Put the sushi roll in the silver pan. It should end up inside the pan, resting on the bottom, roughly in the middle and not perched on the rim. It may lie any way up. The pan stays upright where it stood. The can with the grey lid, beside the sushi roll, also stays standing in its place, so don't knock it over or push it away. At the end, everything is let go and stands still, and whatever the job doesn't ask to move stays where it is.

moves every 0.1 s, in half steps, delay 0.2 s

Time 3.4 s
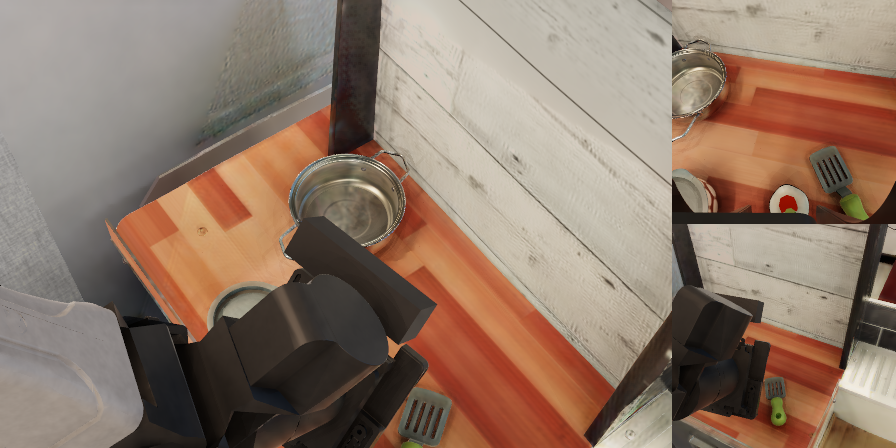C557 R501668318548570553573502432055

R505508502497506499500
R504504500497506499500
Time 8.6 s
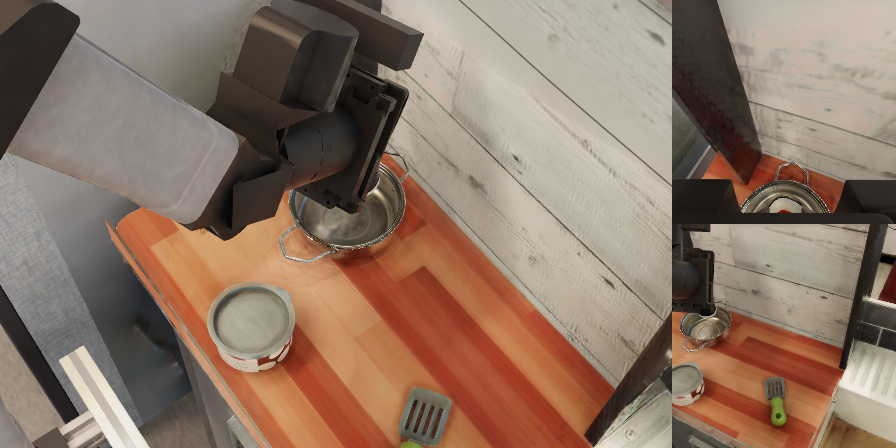C557 R504661366545560566583500444022

R486546480495500503490
R486538482495500503490
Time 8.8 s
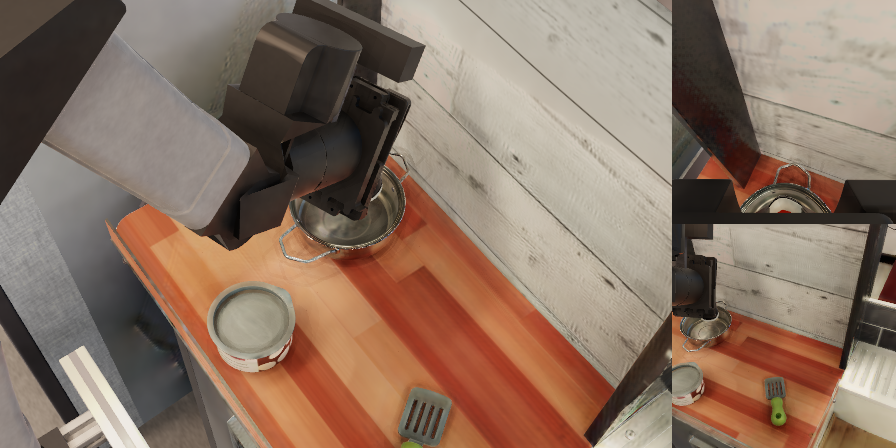C557 R504665366545560566583500444022

R489524483
R489518483
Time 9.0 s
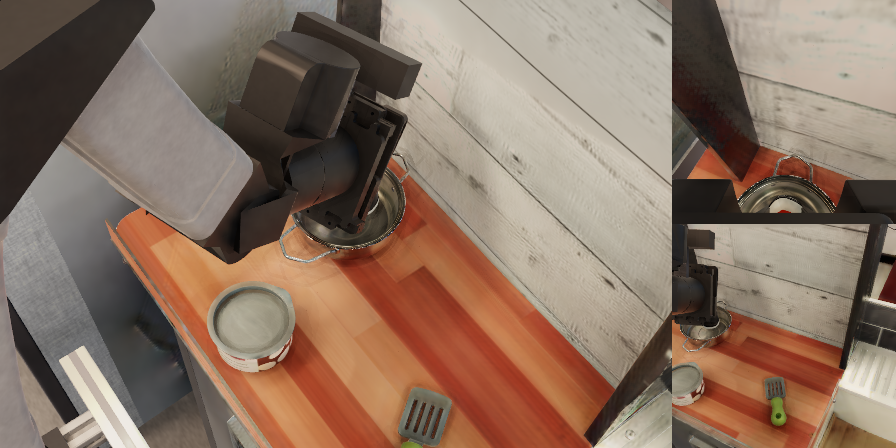C557 R504667366544561566583500444022

R488516481496500505490
R488516481496500505490
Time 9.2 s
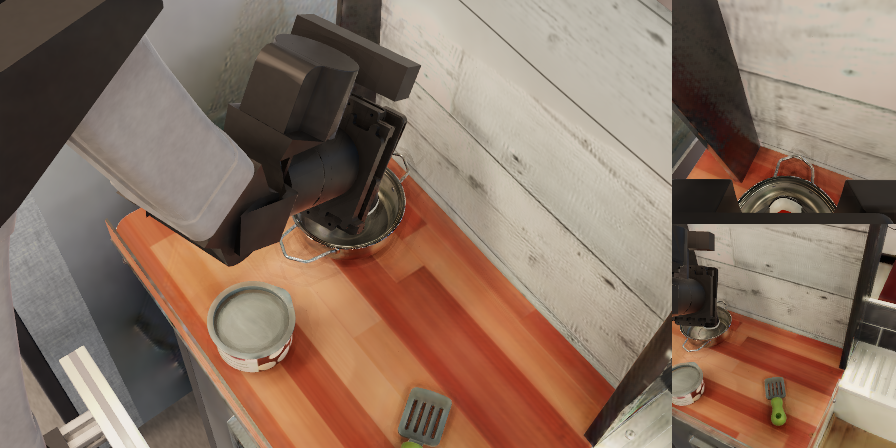C557 R504668366545560566583500444022

R488516481496500505490
R488518481496500505490
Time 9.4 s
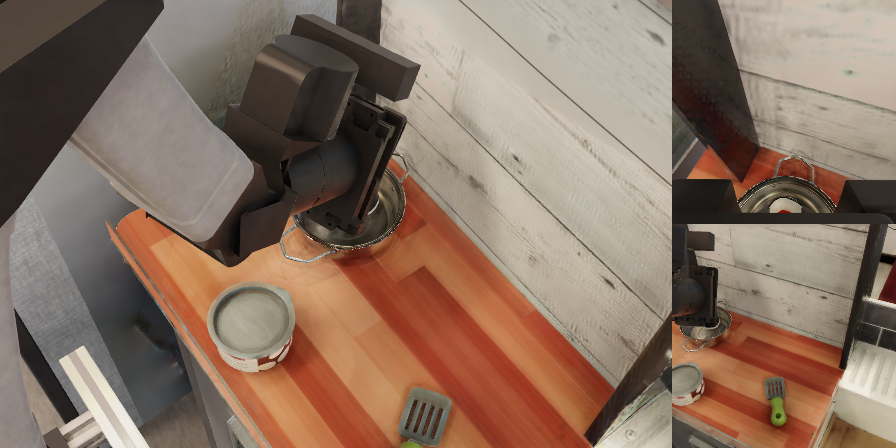C557 R504668366545560566583500444022

R489516483496500505490
R494510488
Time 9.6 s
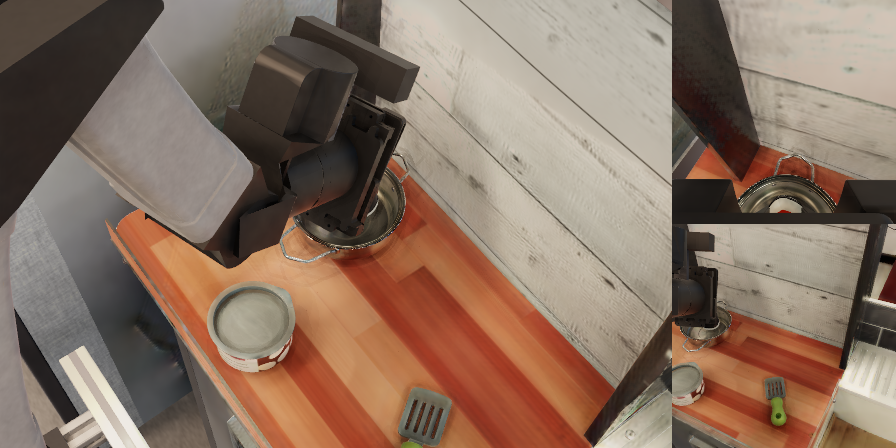C557 R503668365544561565583500444022

R496504493
R498502496
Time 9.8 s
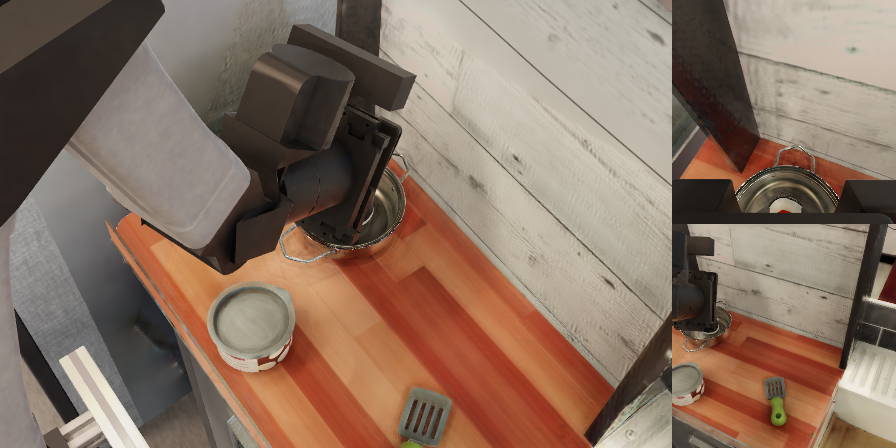C557 R502669364544562565583500444022

R498502496
R499502498498500501528
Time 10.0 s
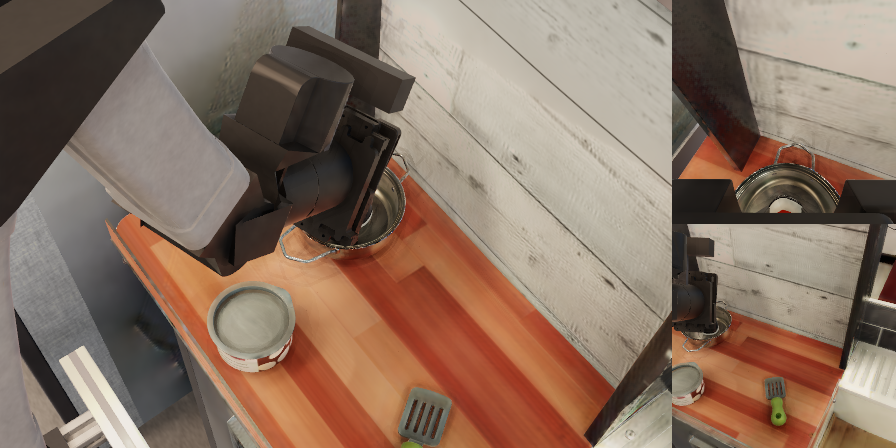C557 R502669364544562565583500444022

R499502498498500501528
R499502498498500501526
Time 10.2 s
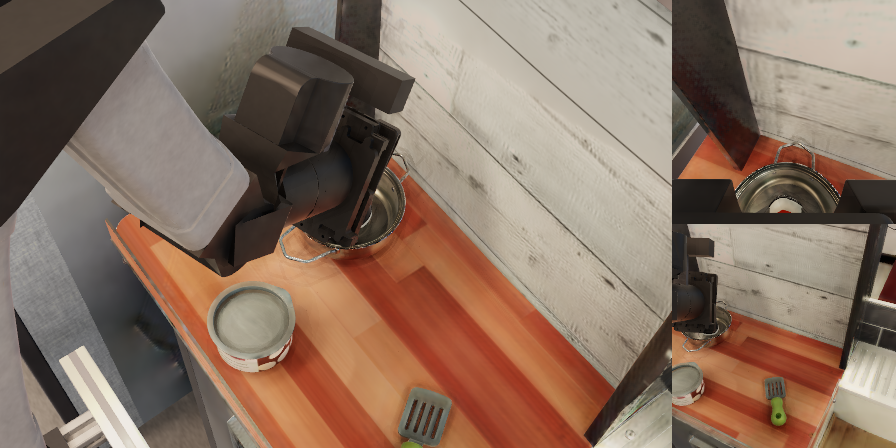C557 R502669364544562565583500444023

R499502498498500501505
hold
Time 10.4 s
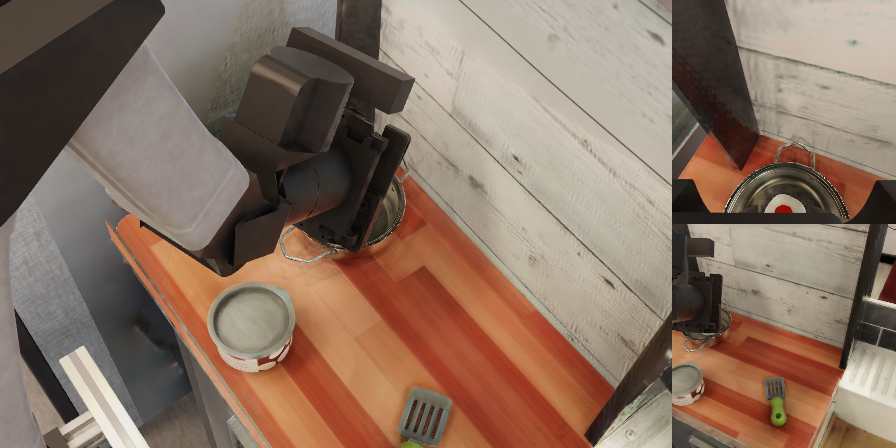C557 R502669364544562565583500444050

hold
hold
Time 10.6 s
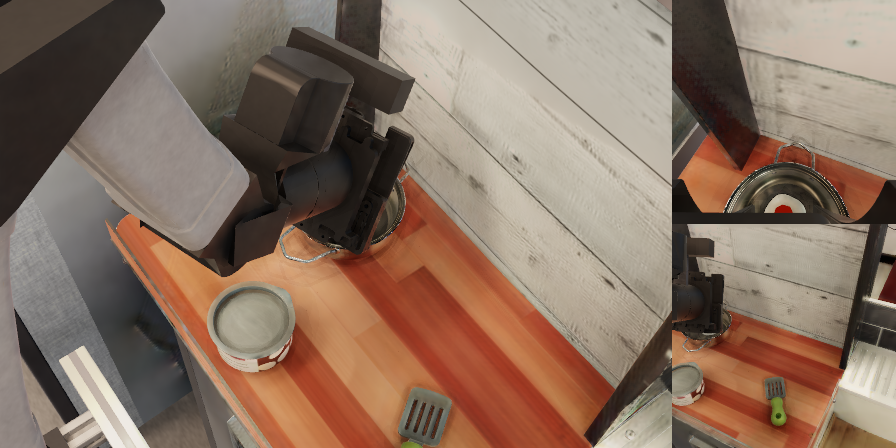C557 R502670364544563565583500444049

R498490496
R497478495
R495444489
R489414483
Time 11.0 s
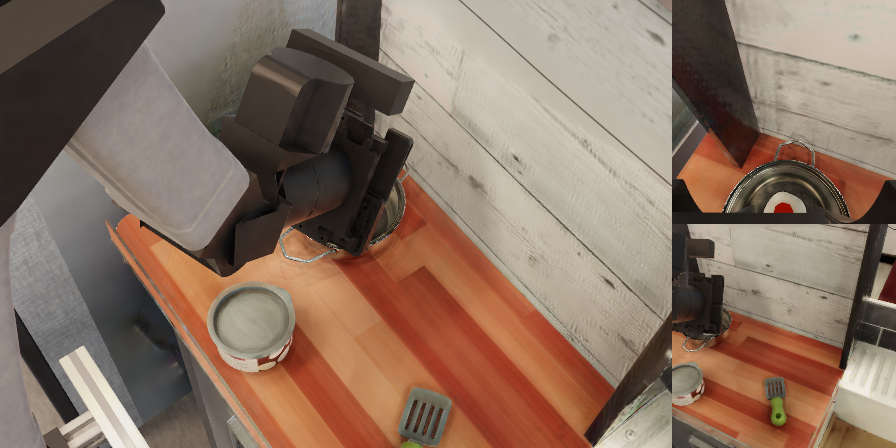C557 R502670363543563564583500444049

R481386472
R470382459
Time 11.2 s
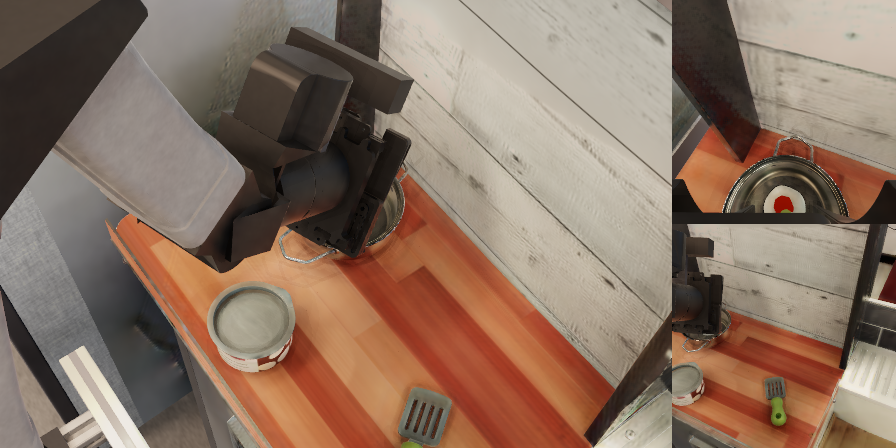C557 R501665362543564563583500444049

R467416452498500501524
R466454450493500504524
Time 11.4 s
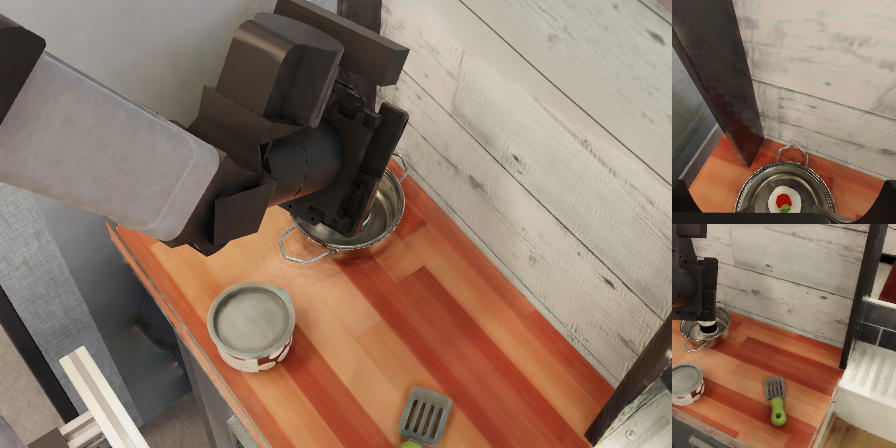C557 R500654361545560566583500444049

R474494462490500507514
R481512472490500507500
